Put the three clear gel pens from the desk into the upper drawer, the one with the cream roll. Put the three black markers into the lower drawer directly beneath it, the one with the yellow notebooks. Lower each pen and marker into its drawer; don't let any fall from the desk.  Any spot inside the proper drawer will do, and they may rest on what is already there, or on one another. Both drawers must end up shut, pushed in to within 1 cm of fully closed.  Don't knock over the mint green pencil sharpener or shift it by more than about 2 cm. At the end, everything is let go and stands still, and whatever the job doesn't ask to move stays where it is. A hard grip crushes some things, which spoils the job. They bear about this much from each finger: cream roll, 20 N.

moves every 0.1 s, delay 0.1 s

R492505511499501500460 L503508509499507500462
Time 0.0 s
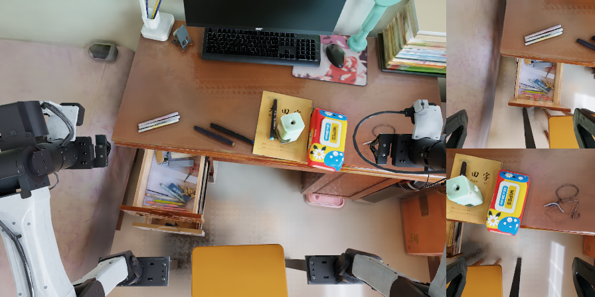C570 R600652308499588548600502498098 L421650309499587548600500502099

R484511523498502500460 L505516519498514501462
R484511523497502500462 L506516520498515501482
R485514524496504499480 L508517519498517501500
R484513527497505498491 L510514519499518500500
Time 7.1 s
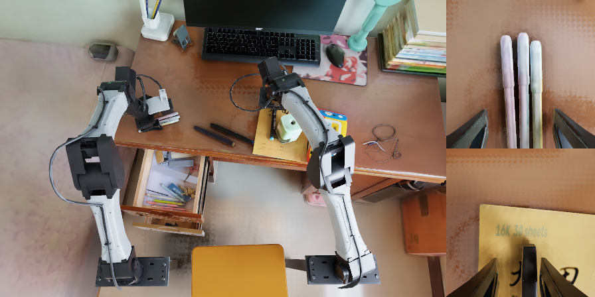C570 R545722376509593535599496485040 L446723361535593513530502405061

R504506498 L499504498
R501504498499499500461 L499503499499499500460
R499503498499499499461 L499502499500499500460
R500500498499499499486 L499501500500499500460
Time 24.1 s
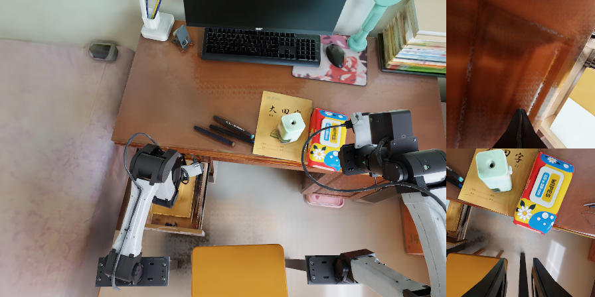C570 R577666308493590542599501514025 L459778348511557581527577442000

L498490510504498500500
L500491507503499500500
L500492505
L500493505
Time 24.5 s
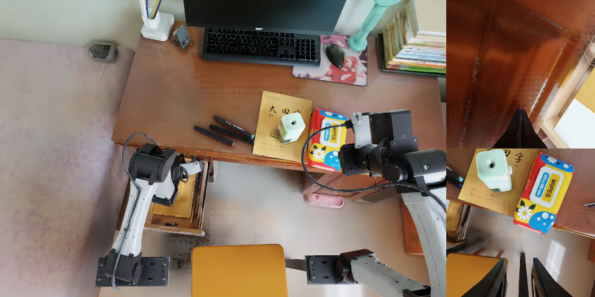C570 R577666308493590542599501514025 L459777349510556582527578444000

L500493505
L500494504
L500494504
L500494504
L500494504
L500494504
L500494504
L500494504
L500494504
L500494504
L501494504
L499493489499499500500
L498492474496499500500
L498494469495500500500
L502503456488504500540
L504511442481507501540
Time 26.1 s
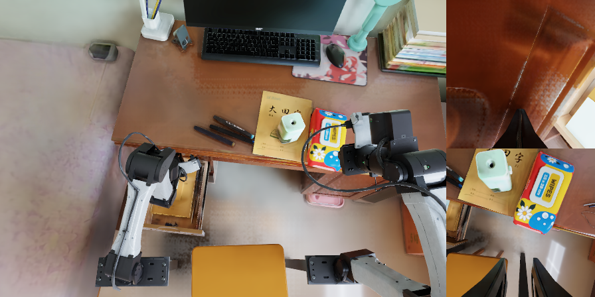C570 R577666308493590542599501514025 L457768348508551585529581449017

L505514443480507501540
L513507440478512501540
L521500434475517500540
L529490432474521499530
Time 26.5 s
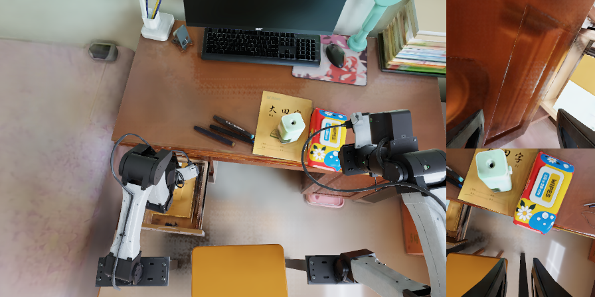C570 R577666308493590542599501514025 L457764336509564576524573436084

L534484436474523498514
L538480438476523498505
L541476440478524498500
L544473444479523497500
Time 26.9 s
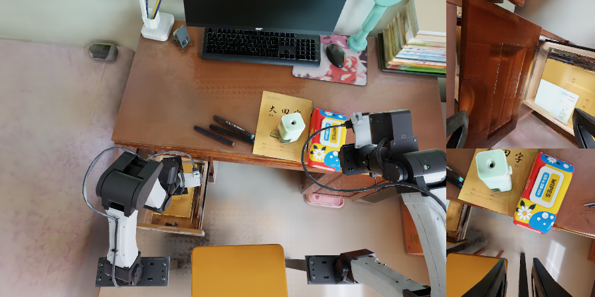C570 R577666308493590542599501514025 L466750324521577560510559420098

L545471447480522497500
L548469456482522497500
L551465467483521497500
L550465478482522497500
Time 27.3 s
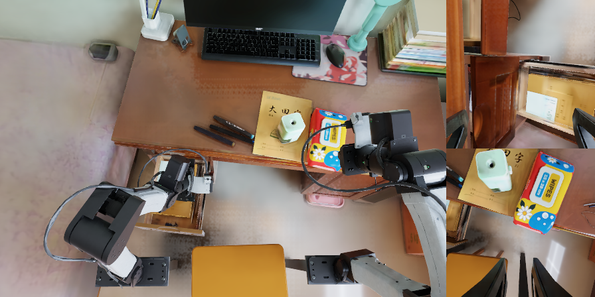C570 R577666308493591542599501514025 L480734315531585543494547412098

L549466484481523497500
L546469497481524497500
L545471505482524497500
L541482517483522497500
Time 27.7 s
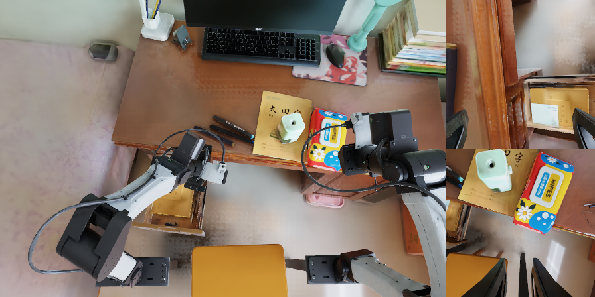C570 R577666308493591542599501514025 L493714321538588528478538410098

L534494521482520499500
L526506521483517499500
L519512522485513499500
L515517516485512500500
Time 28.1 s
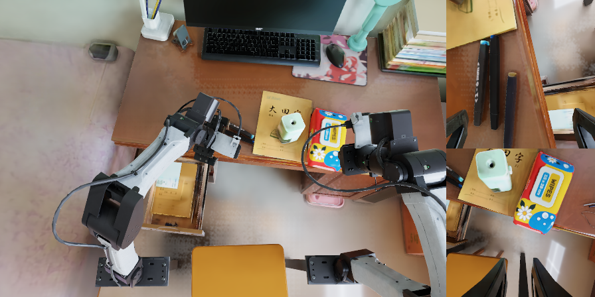C570 R577666308493591542599501514025 L502703335541589517466533412098

L513523506486510500500
L511526503486509499500
L509529500485507500500
L508531501485507500500
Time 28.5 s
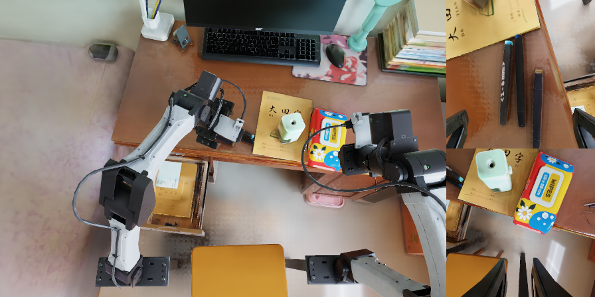C570 R577666308493591542599501514025 L504699344542590514461532414098

L508533498485506500500
L508534495485506500500
L508534492485505500500
L507535490485505500500
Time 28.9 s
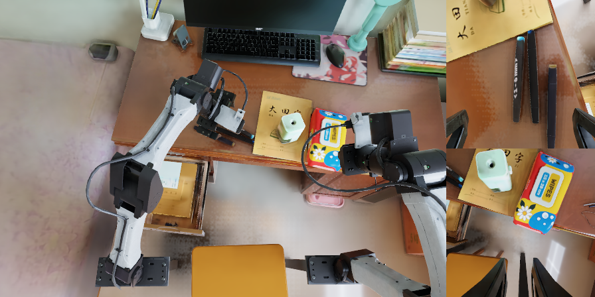C570 R577666308493591542599501514025 L505697349542590513459532415098

L507535490484504500500
L507536490484504500500
L507537491485504499500
L507538488485504500500
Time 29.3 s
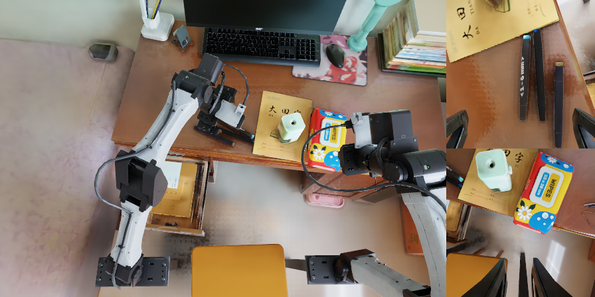C570 R577666308493591542599501514025 L505696352542590512458531415098

L506538485485504500500
L506539483485503500500
L506539482484503500500
L506540481484503500500
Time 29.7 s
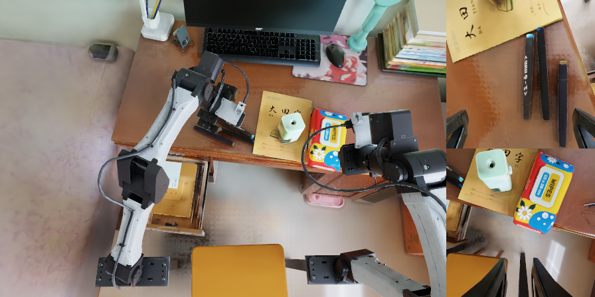C570 R577666308493591542599501514025 L505696352542590512457531415098

L506539482484503500500
L505536484487503500500
L504526489491502500500
L503514491494501500500
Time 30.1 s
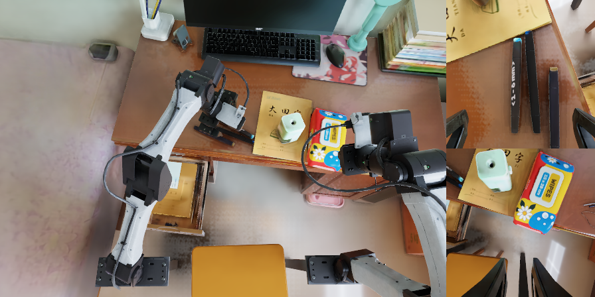C570 R577666308493591542599501514025 L506704349543590502456522413098

L502508494496501500500
L501506496
L500504498
hold
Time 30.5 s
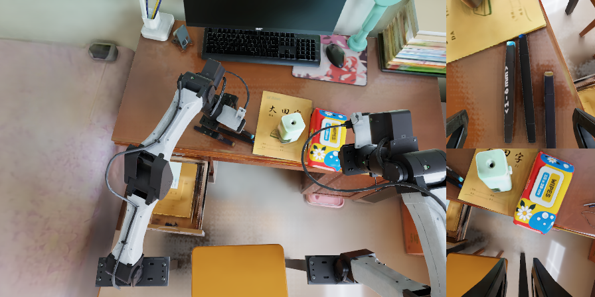C570 R577666308493591542599501514025 L507705348543590499455520413098

hold
hold
L498513502497499503500
L496527504492498506500
L497534507492498507500
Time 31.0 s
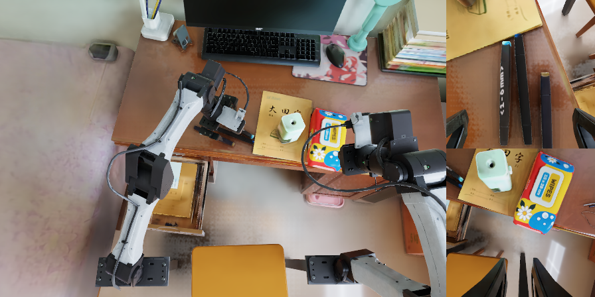C570 R577666308493591542599501514025 L506709347541591493455513412098

L499534509495498506500
L501523508499498504500
L503515508503498502500
L503508507504498501500
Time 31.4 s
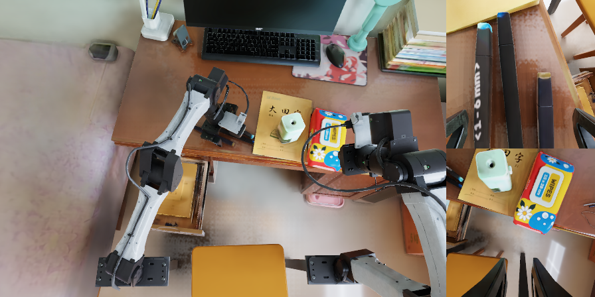C570 R577666308493591542599501514025 L506722348537592486454505411098

L502507502502498502500
L502500501502498502500
L502499501502499502500
L502499501
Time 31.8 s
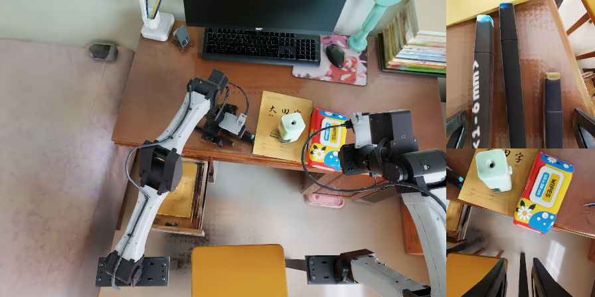C570 R577666308493591542599501514025 L506723348537592486455505411098

L502499502502499502500
L502499502502499502500
L502499502503499502500
L502499502
hold
L500500500501500501460
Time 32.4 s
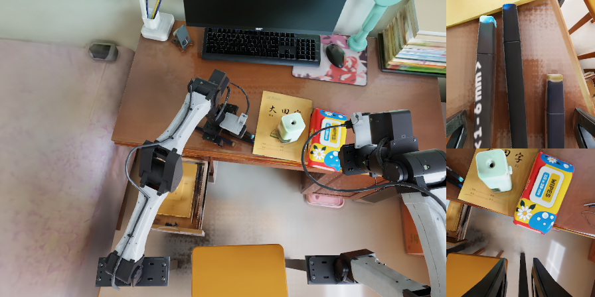C570 R577666308493591542599501514025 L507723348536593488456505410098

L499500501501500500460
L498499501501500500460
L497499502501500500460
L497499502500500500460
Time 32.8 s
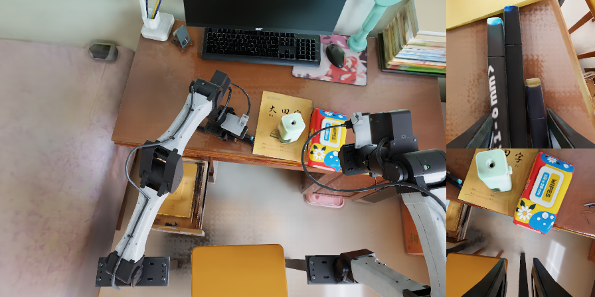C570 R577666308493591542599501514025 L507724348536593488456506410042

L498499501500500500460
L498499502500500500460
L498499502500500500460
L496491502
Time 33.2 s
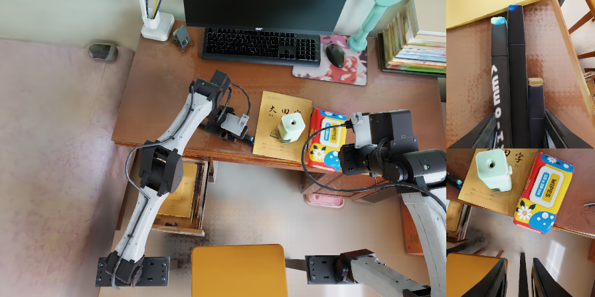C570 R577666308493591542599501514025 L507724348535593489456506410042

L496484503
L495475504503501497490
L494470506505500495490
L489459505508500493490
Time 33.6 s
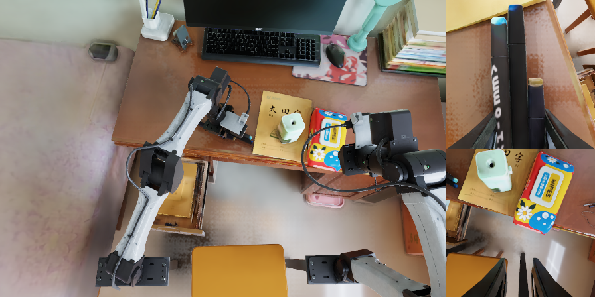C570 R577666308493591542599501514025 L505721348533594488455505411042

L488440507513500489490
L493441506513500490490
L498454503508501491490
L503475499503501494490
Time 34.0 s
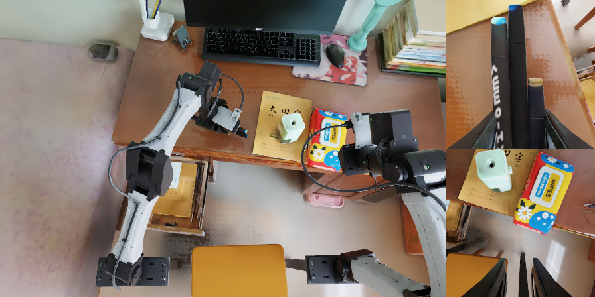C570 R577666308493591542599501514025 L501709351538592500456518412042

L503489497500501495490
L503489497500501495490
L503489497500501495490
L504486499501500495490
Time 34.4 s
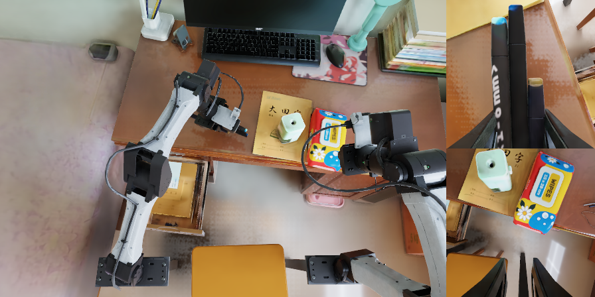C570 R577666308493591542599501514025 L502709350539592498456517412042

L503486500501500496490
L501488501501500497490
L501492501
L500495501
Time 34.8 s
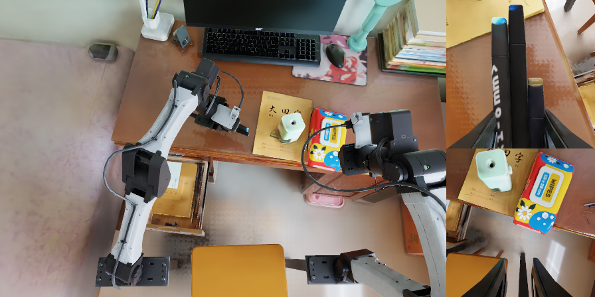C570 R577666308493591542599501514025 L502707350542591498456519412042

L500496501
L500496501
L501496502
L500498501
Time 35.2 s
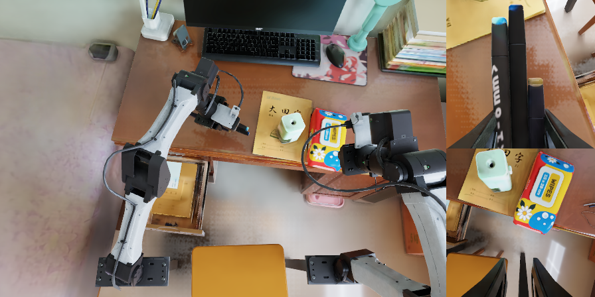C570 R577666308493591542599501514025 L502706350543590499456520412042

hold
hold
hold
L487499492500498501490
L474498485500496501490
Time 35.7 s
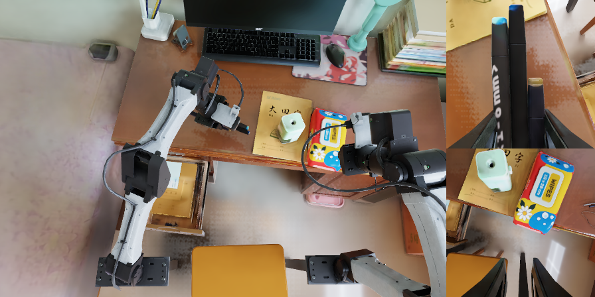C570 R577666308493591542599501514025 L502706350543590499456520412042

L471497484499496501490
L467500483499495501490
L466508481498495501490
L462512475496495501490
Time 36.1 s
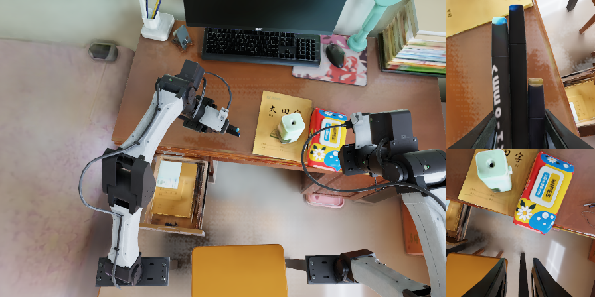C570 R577666308493591542599501514025 L491702344543590503462521410042

L471511481497496501490
L473512481498496501490
L472515479498496500490
L466518474496495500490
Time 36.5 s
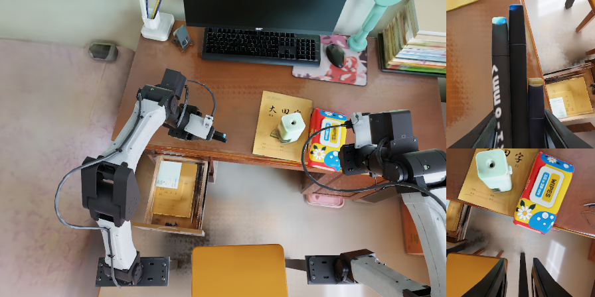C570 R577666308493591542599501514025 L481703338543590505467521408042

L473515480497496500490
L476519480497495500490
L476525478497495500490
L471530473495493500490
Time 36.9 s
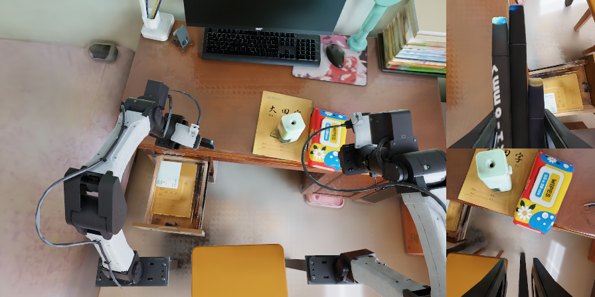C570 R577666308493591542599501514025 L471706333543590508473521406042

L477525478495495500490
L481529479495494500490
L483535479496494500490
L480542474494492500490
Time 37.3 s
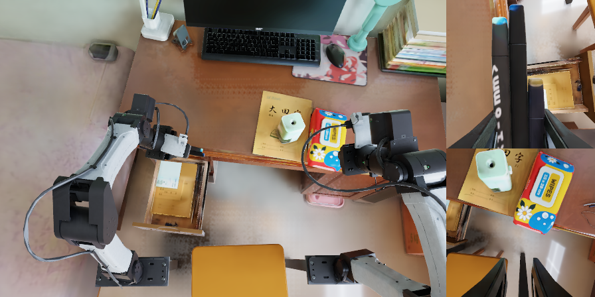C570 R577666308493591542599501514025 L463712328542590510479520404042

L485534478494493500490
L489536480494492500490
L492540482495491500490
L490548477493490500490
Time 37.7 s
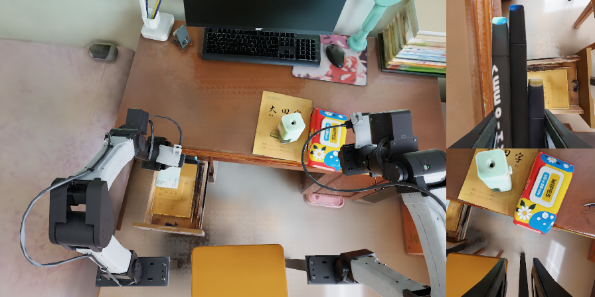C570 R577666308493591542599501514025 L459722324542590513485521403042

L492540478491491500490
L493544478491491501490
L494551481491491501490
L492561475488490501490
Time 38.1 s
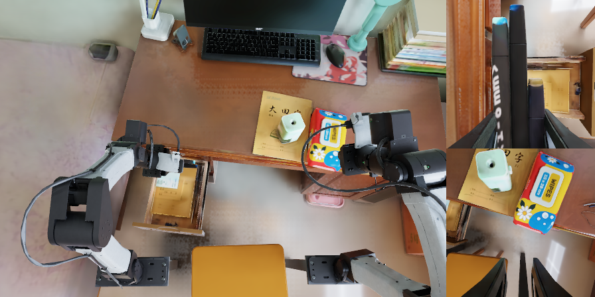C570 R577666308493591542599501514025 L457730322541589518492523403042

L492554473487491501490
L492552475488491501490
L492554478490491501490
L491562476489490501490
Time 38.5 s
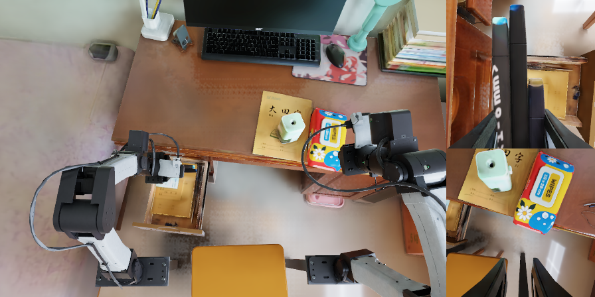C570 R577666308493591542599501514025 L456742321541589519499521402042

L493553472487492502490
L493551473488490502490
L492553479490488501490
L491556476489487501490
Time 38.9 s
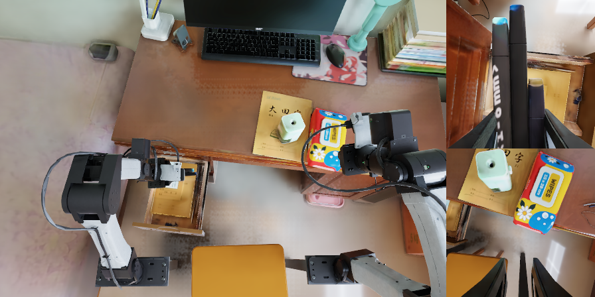C570 R577666308493591542599501514025 L454754321540589521506520402042

L490559472487481501490
L490558474488476501490
L492546474487480501490
L491548471486478500490
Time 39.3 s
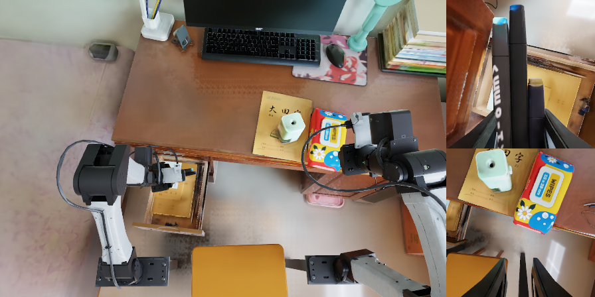C570 R577666308493591542599501514025 L452767320537590524522517404042

L490550478489476500490
L491545475488480500490
L490548473487478500490
L490548484491475501490
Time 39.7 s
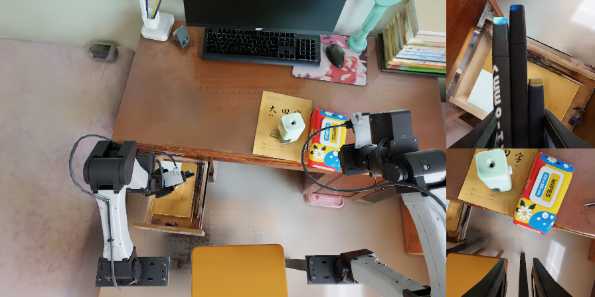C570 R577666308493591542599501514025 L451777320534589529539514409042

L491543483490479501490
L490546481489477501490
L490548487492476501490
L491543485492479501490
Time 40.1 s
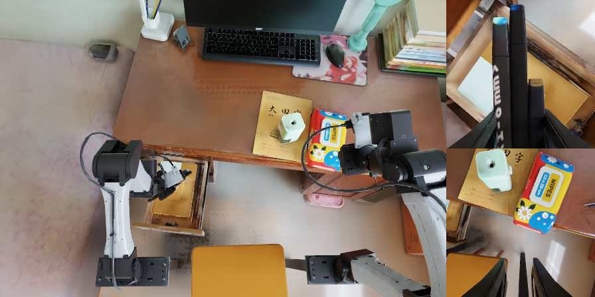C570 R577666308493591542599501514025 L448788323529589534557513419042

L491546480490477500490
L491549485491475500490
L493542485492480501490
L494542480492484501490
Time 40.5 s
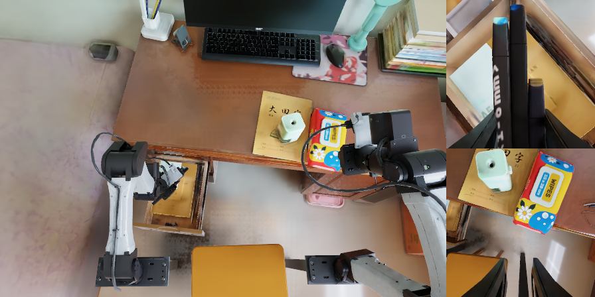C570 R577666308493591542599501514025 L446798324523590536572509432042

L495541481493487502490
L495543481493489502490
L496535477493491502490
L497532476494494502490
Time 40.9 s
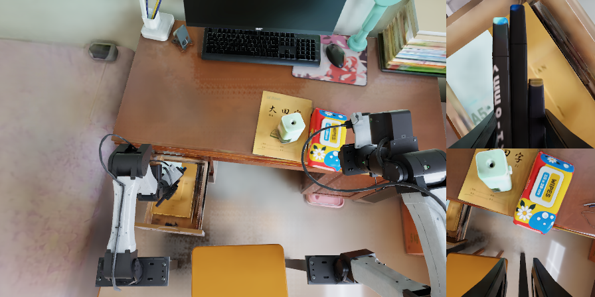C570 R577666308493591542599501514025 L445807325520591537578508438042

L498530477495496502490
L499530476494497502490
L499528474494497502490
L499526474494498503490
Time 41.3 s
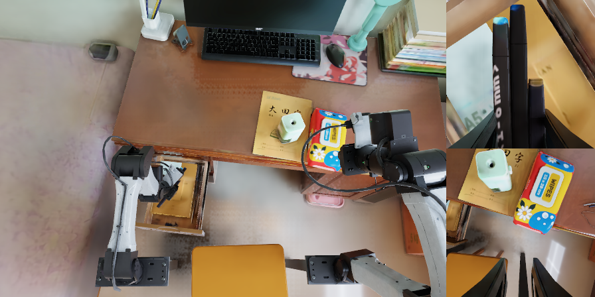C570 R577666308493591542599501514025 L445811326520590538580508440042

L499526474494498503490
L498526474494498503490
L498526474494498502490
L498524472494498502490
